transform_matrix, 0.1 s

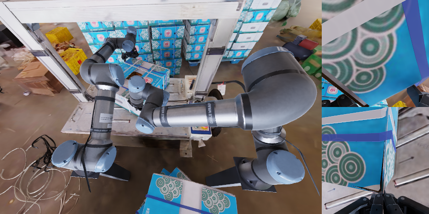R 327 218 134, 23 24 -94, -36 -88 -31, 0. L 900 408 137, 16 36 -92, -60 77 20, 88. Camera -115 3 757, 59 7 -80, 7 -100 -4
right matrix: 0.903 -0.364 0.228 0.327 -0.414 -0.879 0.235 0.218 0.114 -0.307 -0.945 0.134; gripper: 0.000
left matrix: -0.784 -0.601 0.159 0.900 -0.521 0.775 0.358 0.408 -0.338 0.198 -0.920 0.137; gripper: 0.088

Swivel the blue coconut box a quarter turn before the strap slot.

right matrix: 0.911 -0.351 0.216 0.330 -0.396 -0.891 0.222 0.212 0.115 -0.288 -0.951 0.139
left matrix: -0.778 -0.616 0.126 0.898 -0.545 0.761 0.352 0.419 -0.312 0.205 -0.928 0.138
